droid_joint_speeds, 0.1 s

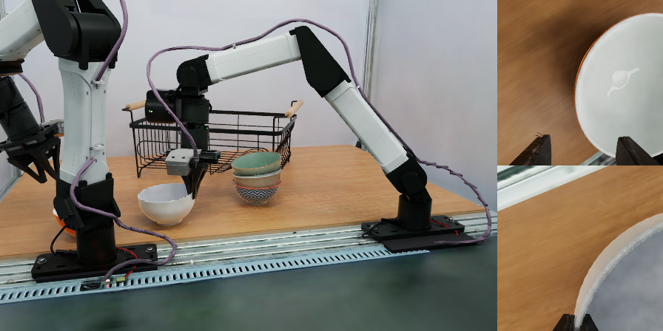R joints 68 131 115 -74 -11 -91, 143 122 69, -17 8 -98, 37 93 1, 4. L joints 45 82 61 -80 17 74, 169 399 120, 7 -34 -94, -48 -84 27, 33. Camera -742 226 371, 94 -24 -26, -24 -97 0

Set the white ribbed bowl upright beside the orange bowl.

[0.00, -0.01, -0.02, 0.02, 0.00, 0.03, 1.00, 0.00, 0.00, 0.00, 0.00, 0.00, 0.00, 0.64]
